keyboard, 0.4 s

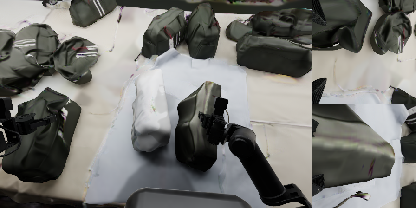R 279 734 353, 19 73 66, 97 -1 -26, 45. L -526 659 317, 4 69 72, 100 -3 -2, 95. Camera 957, 0 87 49, 100 0 0

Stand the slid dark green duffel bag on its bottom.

R> x45 L> a88 s40 k1 j1 x1
